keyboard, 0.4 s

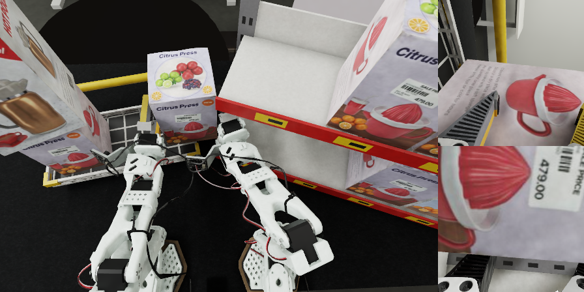R -2 402 275, -37 11 92, -4 -99 10, 58. L -123 407 256, 1 13 99, 1 -99 13, 58. Camera 563, 0 91 42, 100 0 0

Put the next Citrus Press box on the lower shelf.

R> d63 f2 s16 e11 L> d61 f3 w7 e12
